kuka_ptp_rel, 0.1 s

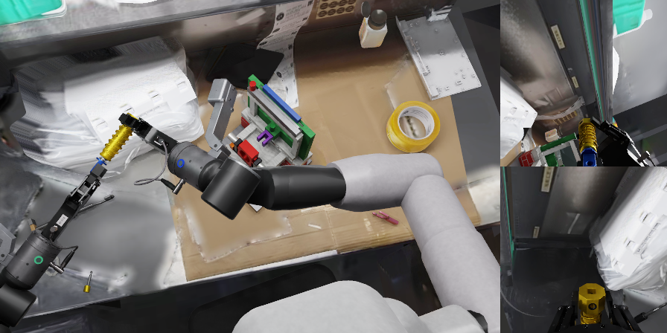R joints 54 13 -68 -105 122 -38 -57, 498 141 275, 76 49 -44, -31 -33 -89, 32. L joints -11 80 42 -99 -129 19 -46, 440 223 260, 58 -81 9, -31 -11 95, 16. Camera 108 61 1099, 29 -10 -95, -34 -94 0

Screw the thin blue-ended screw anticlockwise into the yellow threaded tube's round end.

R: GRIP(0.0)
L: PTP_REL {A1 -0.01, A2 0.01, A3 0.05, A4 -0.08, A5 0.04, A6 -0.02, A7 0.05}
L: GRIP(0.0)
